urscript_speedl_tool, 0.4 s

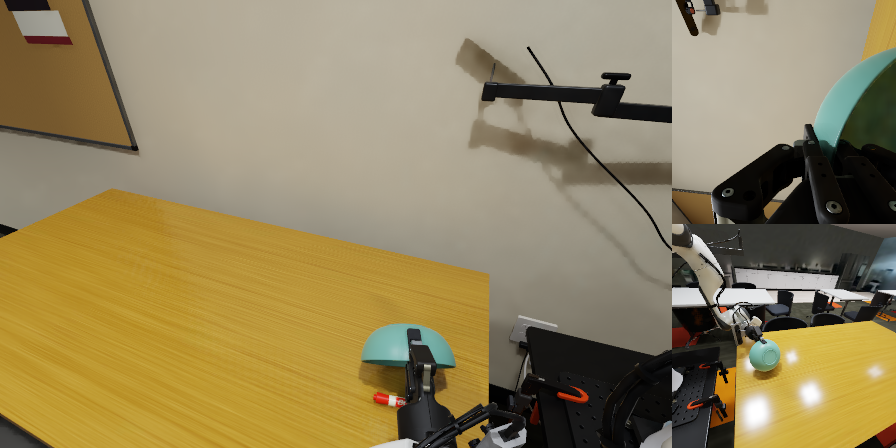R 130 456 363, 7 -14 99, 0 99 14, 9. Camera 612, 0 53 85, 100 0 0

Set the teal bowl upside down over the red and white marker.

speedl(in_tool([-0.001, 0.001, 0.000, 0.00, 0.00, 0.00]), a=5)
rq_move(255)
